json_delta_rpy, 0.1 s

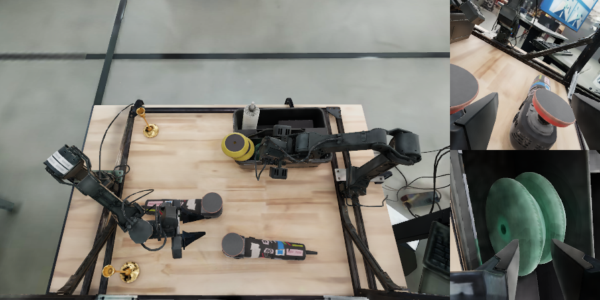R 126 -166 108, 46 21 -86, 89 -9 45, 25. L -157 88 161, 11 -99 -11, -88 -15 46, 57. Camera -304 6 1040, 42 1 -91, 0 -100 -1

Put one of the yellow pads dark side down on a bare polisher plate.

{"right": {"position": {"x": 0.3, "y": 0.1, "z": 0.2}, "rotation": {"roll": 0.0, "pitch": 0.0, "yaw": -0.2}, "grip": 0.37}, "left": {"position": {"x": 5.2, "y": 1.0, "z": 3.4}, "rotation": {"roll": -0.3, "pitch": 1.3, "yaw": -0.2}, "grip": 0.70}}
